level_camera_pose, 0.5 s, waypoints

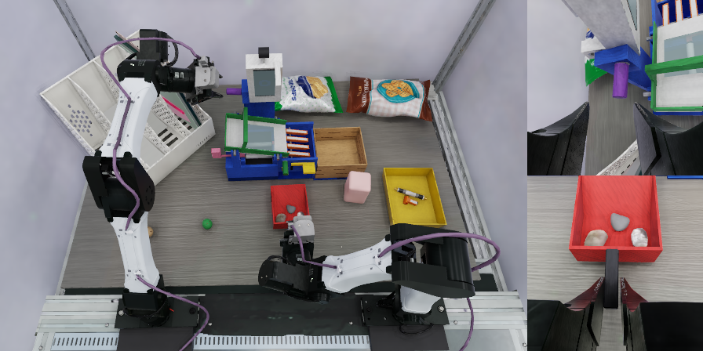R 56 910 323, -8 37 92, 100 4 7, 14. L -131 693 653, 86 42 28, 4 50 -86, 44. Camera 964, -2 87 49, 100 2 0
R514728331492537592600504507014 L467673413586542528504550414044

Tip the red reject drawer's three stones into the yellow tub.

R524706324513545589599499486000 L467673413586542528504550414046
